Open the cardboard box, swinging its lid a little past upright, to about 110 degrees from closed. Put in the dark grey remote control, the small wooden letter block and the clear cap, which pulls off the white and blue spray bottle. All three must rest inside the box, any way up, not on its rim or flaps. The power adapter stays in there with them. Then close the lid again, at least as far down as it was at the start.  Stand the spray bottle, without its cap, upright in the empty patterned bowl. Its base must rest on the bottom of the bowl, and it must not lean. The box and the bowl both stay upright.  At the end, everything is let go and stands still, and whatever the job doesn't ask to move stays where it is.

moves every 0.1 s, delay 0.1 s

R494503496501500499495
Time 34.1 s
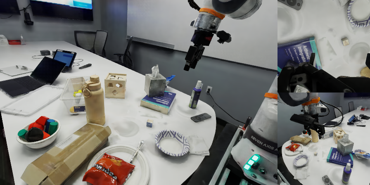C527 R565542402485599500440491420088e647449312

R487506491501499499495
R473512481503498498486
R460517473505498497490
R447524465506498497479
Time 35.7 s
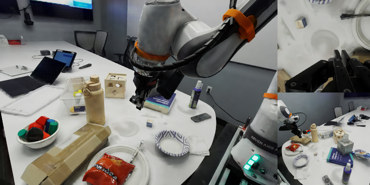C527 R507573359489594531450522416000e606440332

R454536471505500515500
R456536472504500518500
R457537472504500519500
R459538472504500520500
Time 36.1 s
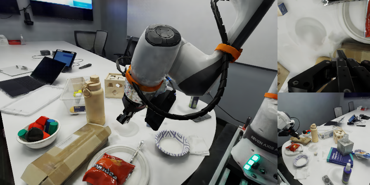C527 R496583352473588539448521417000e592444342

R461539472506500520500
R464539476507501520500
R466539479506501519500
R472539486504501515500
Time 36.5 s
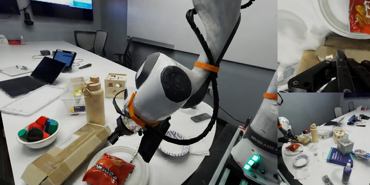C527 R487594344456578544445516418000e578451351

R476538493503500511500
R482534499502501506500
R485530502501501503500
R488524503
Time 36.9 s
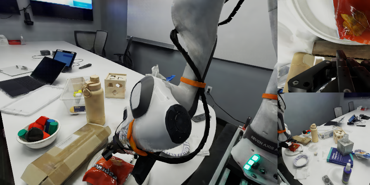C527 R482606342451574546444513418000e566460355

R489519503
R492512502
R493506502
R495501501
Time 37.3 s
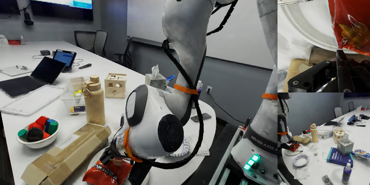C527 R481610342451575545444513418000e563463356

R495499502502499503500
R496498502502499503500
R497498502
R498499501
